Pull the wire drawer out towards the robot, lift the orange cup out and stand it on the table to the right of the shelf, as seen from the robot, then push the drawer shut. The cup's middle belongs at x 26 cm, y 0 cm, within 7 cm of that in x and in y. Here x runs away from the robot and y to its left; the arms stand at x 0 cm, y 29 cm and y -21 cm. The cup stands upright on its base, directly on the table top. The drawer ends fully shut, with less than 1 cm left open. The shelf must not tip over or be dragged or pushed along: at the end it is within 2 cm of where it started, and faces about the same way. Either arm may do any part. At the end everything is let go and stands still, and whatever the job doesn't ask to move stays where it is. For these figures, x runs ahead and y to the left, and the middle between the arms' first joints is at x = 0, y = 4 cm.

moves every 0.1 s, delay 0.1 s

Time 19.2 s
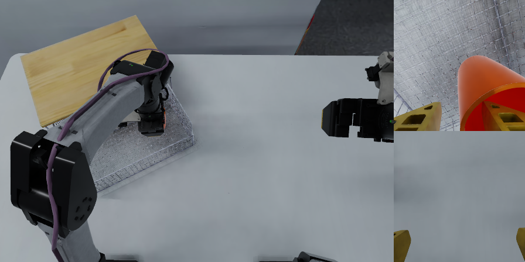C563 R578604308502587550600500497094 L471660334494599512489487599035

hold
hold
hold
L499501499500499501464
L499501499500499501464
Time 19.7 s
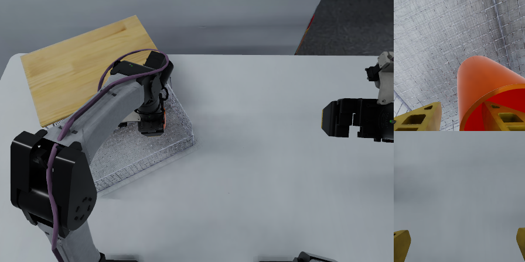C563 R578604308502587550600500497094 L471660335494599512489487599025

L500500499500499500486
hold
hold
L500499500
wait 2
L499490492498503501496
L498481485495506502496
L500461479494510502496
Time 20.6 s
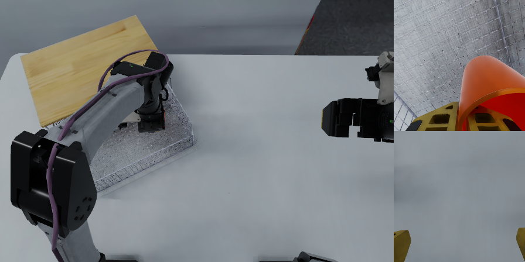C563 R578604308502587550600500497094 L470660334494599511489488599005

L503442477495513502496
L507434483500514500496
L509434484502513499496
L509447488503511498496
L508460493503508498496
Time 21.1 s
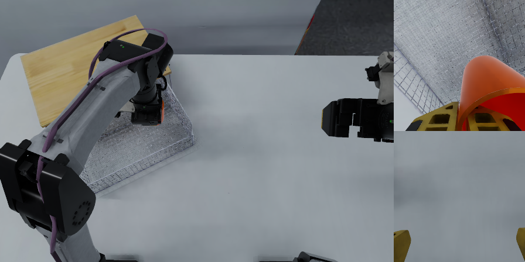C563 R578604308502587550600500497094 L472643331494599511500489599005

L505475494502506499496
L504484494501505499496
L504488494501504499496
L504489496501504499496
L504489497502503499496
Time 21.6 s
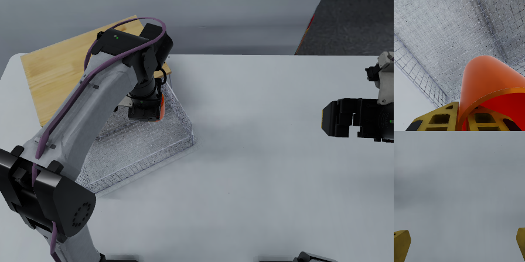C563 R578604308502587550600500497094 L472638330494599511503489599005

L505489497502503498496
L504489498502503498496
L503490499502502499496
L501492499
L500496499
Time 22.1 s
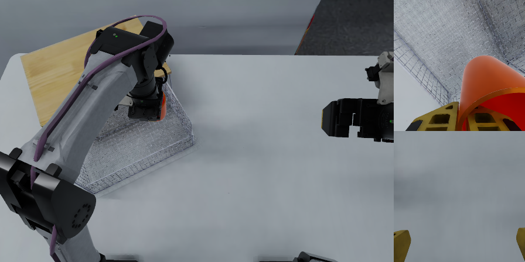C563 R578604308502587550600500497094 L473636330496599512505488599005

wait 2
L499502501
L499502501
L499502501
L500502501
L499502501
L499502501
L499502501
L500502501
L505493496502501498496
L510483492505503497496
L524466481511513494496
L535450471518522492496
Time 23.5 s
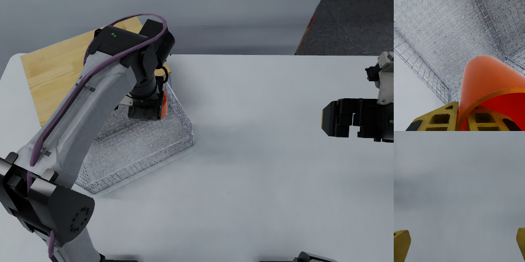C563 R578604308502587550600500497094 L475633328497599515508486599005

L546456461520533492496
L551471459519538494496
L554508461512539499496
L556536467506538503496
L551562474500531504496
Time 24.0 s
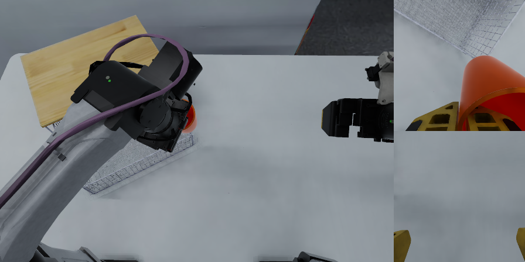C563 R578604308502587550600500497094 L492623309512595529547468583005

L545572481497524504496
L536576489495514503496
L532579494494508502496
L524571498494504501496
L518561499496502500496
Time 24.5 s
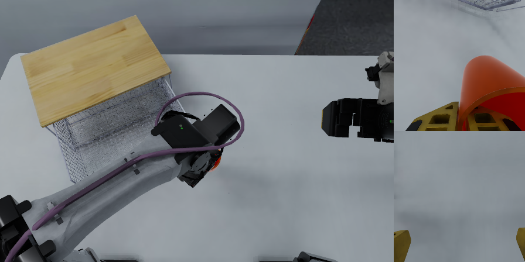C563 R578604308502587550600500497094 L503652298507598516569483570005

L511542500498500499496
L506531498498500499496
L505519498
L505512498
L504509499
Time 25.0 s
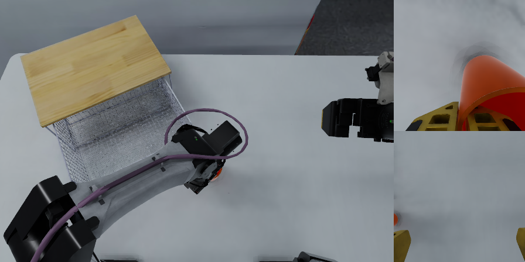C563 R578604308502587550600500497094 L505665297505599513571487570005

L503509498
L503509497
L503509497
L502508497
L501505498
